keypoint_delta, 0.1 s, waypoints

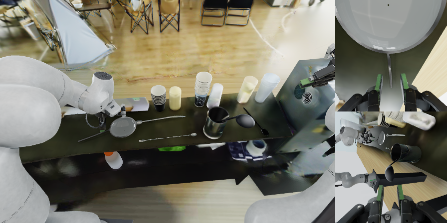R 552 507 530, -88 48 -1, 46 85 26, 28. L -374 783 511, -30 95 -11, 29 -2 -96, 36. Camera 868, -2 79 61, 100 2 0

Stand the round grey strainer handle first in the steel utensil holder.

R500501500498495498502503501 L501530500500501508500500498
